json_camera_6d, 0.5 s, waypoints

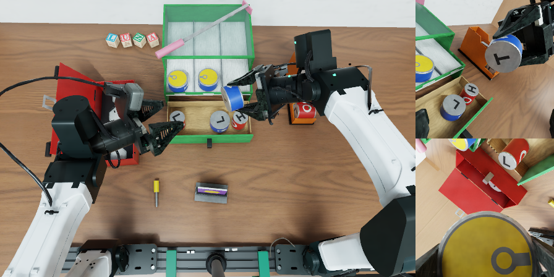R 65 -97 619, -85 3 53, 29 86 42, 60. L -86 -50 581, 84 -38 38, 54 53 -66, 94. Camera 785, 3 -32 -95
{"right": {"position": [0.065, -0.097, 0.619], "rotation": [0.447, -0.511, 0.734, 0.293, 0.859, 0.420], "gripper": 0.060}, "left": {"position": [-0.086, -0.050, 0.581], "rotation": [-0.045, -0.758, -0.650, 0.537, 0.530, -0.656], "gripper": 0.094}}

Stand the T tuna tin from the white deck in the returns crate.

{"right": {"position": [0.058, -0.079, 0.604], "rotation": [0.349, -0.173, 0.921, 0.150, 0.980, 0.127], "gripper": 0.018}, "left": {"position": [-0.009, -0.075, 0.573], "rotation": [-0.143, -0.979, -0.148, 0.313, 0.097, -0.945], "gripper": 0.093}}
